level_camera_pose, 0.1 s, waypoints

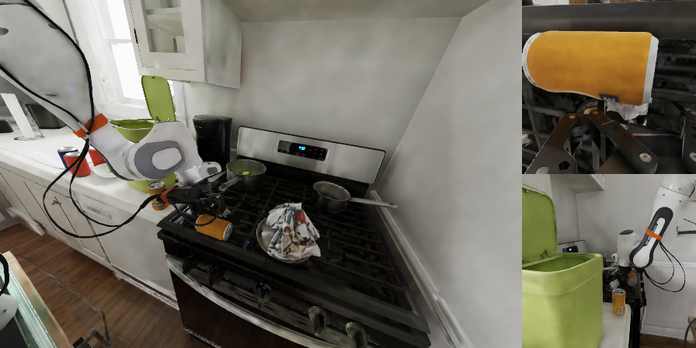R -132 414 430, 32 95 -3, -90 31 30, 72. Camera 438, 5 44 90, 99 -10 0
R467603358532595497410531530072

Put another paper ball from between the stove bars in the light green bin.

R469604358533594496411533531012
